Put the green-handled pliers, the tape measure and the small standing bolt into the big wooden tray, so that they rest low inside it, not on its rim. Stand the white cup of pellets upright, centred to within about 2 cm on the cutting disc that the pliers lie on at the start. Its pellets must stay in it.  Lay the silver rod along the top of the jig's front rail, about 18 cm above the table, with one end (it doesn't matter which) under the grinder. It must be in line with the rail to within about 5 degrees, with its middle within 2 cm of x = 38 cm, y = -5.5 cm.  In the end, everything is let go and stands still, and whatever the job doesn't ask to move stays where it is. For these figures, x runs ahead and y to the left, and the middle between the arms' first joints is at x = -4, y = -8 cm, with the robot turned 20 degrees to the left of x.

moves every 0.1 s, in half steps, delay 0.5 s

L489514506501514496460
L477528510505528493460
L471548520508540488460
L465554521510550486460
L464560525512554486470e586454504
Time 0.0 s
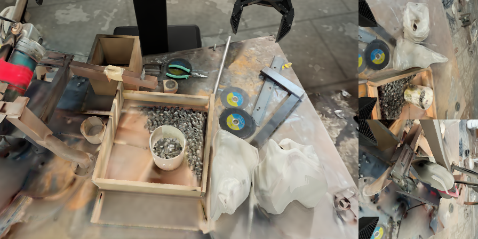C563 R390628394522557421404498472108e395587528 L552632369478558422404499527108e549619491

L466558523509552484480
L466558525511552484491
L464558525512554486500
L465556521510554486500
L467556520509554484500
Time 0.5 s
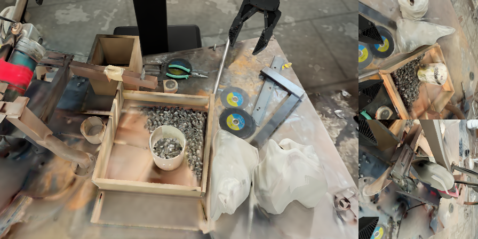C563 R390628394522557421404498472108e395587528 L544642373457565437421506561052e561612493

L465554521509554484500
L465552521509554484500
L465552519507554484500
L464552517508554486500
L464552517508552486500
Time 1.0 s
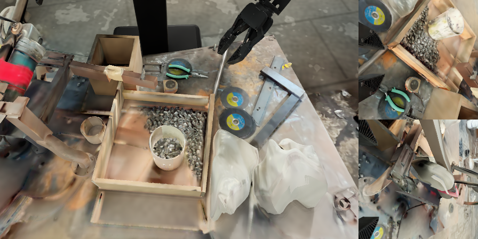C563 R390628394522557421404498472108e395587528 L535656379443576468460508591044e579603484

L464548513508548486500
L469536508504530491500
L474524503502514498500
L488512502
L496504501
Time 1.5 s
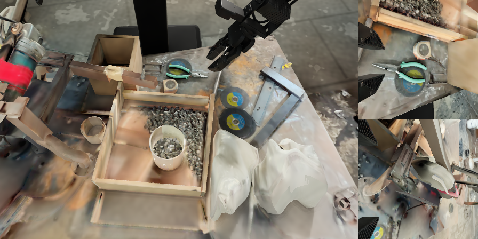C563 R390628394522557421404498472108e395587528 L526670385447585502508503600044e585600467

hold
hold
hold
L494512501500498500500
L486522503
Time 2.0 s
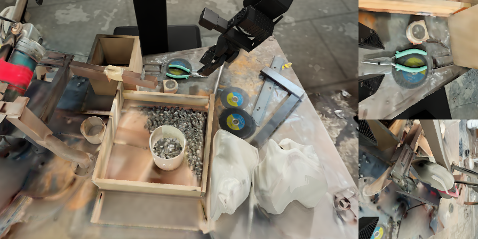C563 R390628394522557421404498472108e395587528 L521675386451587512523500597044e582603458

L479536508500496500500
L477544508
L479536510
L485524507
L492512501500498500460
L498504500500498500460
L500500500500500500467
